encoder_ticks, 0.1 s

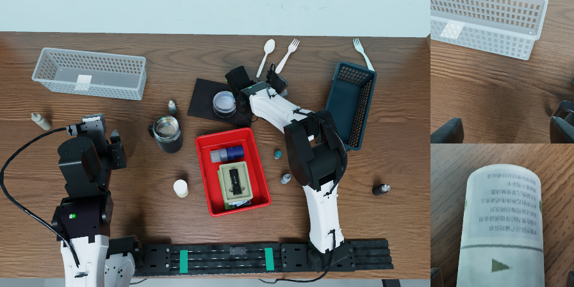R joints 26 133 94 -37 42 66, 481 -151 34, 46 -53 -72, -74 -67 2, 69. L joints 8 43 42 -32 -1 0, 269 292 241, 83 15 -53, 17 -99 -1, 50. Camera 4 45 891, 36 -2 -93, -1 -100 2
2339,3558,3116,1631,2528,2803,69,2139,2538,2521,1685,2038,2044,50

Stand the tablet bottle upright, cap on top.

2332,3571,3117,1657,2531,2796,69,2139,2538,2521,1685,2038,2044,50
